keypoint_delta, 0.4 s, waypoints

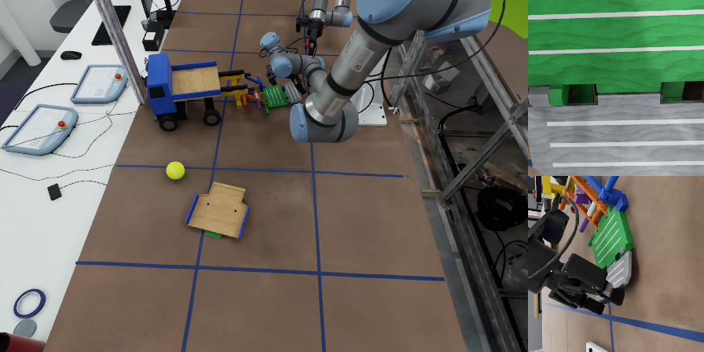R 222 894 1330, -19 53 -83, 10 85 52, 87. L 181 962 1189, 53 84 12, -21 -1 98, 77. Camera 998, 0 82 57, 100 0 0

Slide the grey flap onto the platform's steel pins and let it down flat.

R500500500499496498500504503 L500513499509502462492501539
